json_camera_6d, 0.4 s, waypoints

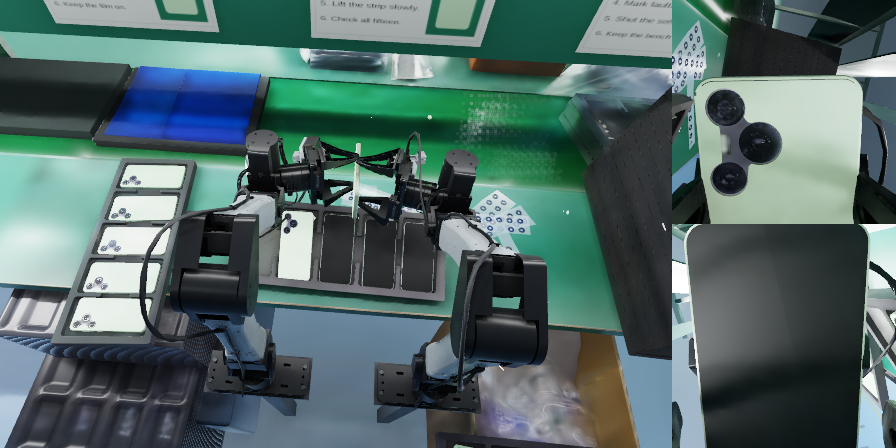R 51 -83 761, -95 -24 19, -3 69 73, 98. L 31 -106 783, 98 -13 16, 3 -69 -73, 70. Camera 832, 1 -51 -86
{"right": {"position": [0.051, -0.083, 0.761], "rotation": [0.307, -0.684, 0.662, -0.030, 0.688, 0.725], "gripper": 0.098}, "left": {"position": [0.031, -0.106, 0.783], "rotation": [-0.203, -0.716, 0.668, 0.028, -0.686, -0.727], "gripper": 0.070}}

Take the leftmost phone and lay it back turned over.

{"right": {"position": [0.051, -0.084, 0.763], "rotation": [0.291, -0.692, 0.661, -0.026, 0.685, 0.728], "gripper": 0.098}, "left": {"position": [0.031, -0.106, 0.783], "rotation": [-0.202, -0.711, 0.673, 0.030, -0.692, -0.721], "gripper": 0.060}}
